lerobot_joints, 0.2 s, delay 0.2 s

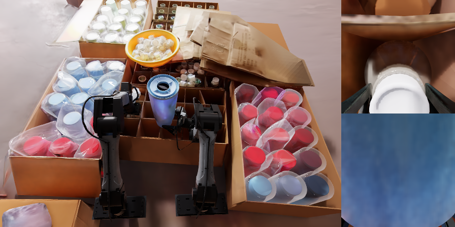R joints -5 148 58 84 -78 -5, 422 -36 294, 29 96 -3, 96 -29 -2, 98. L joints 1 142 99 -30 3 7, 521 164 223, 30 -5 -95, -11 -99 1, 59. Camera -108 -28 1127, 56 -3 -83, -4 -100 1
{"right_j1.pos": -4.9, "right_j2.pos": 147.9, "right_j3.pos": 57.5, "right_j4.pos": 84.2, "right_j5.pos": -78.2, "right_j6.pos": -4.9, "right_grip.pos": 100, "left_j1.pos": 0.8, "left_j2.pos": 141.8, "left_j3.pos": 99.0, "left_j4.pos": -29.7, "left_j5.pos": 2.9, "left_j6.pos": 6.8, "left_grip.pos": 60}

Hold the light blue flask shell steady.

{"right_j1.pos": -3.9, "right_j2.pos": 148.3, "right_j3.pos": 57.8, "right_j4.pos": 85.2, "right_j5.pos": -76.0, "right_j6.pos": -3.9, "right_grip.pos": 100, "left_j1.pos": 0.8, "left_j2.pos": 142.3, "left_j3.pos": 98.6, "left_j4.pos": -28.5, "left_j5.pos": 2.8, "left_j6.pos": 6.5, "left_grip.pos": 59}
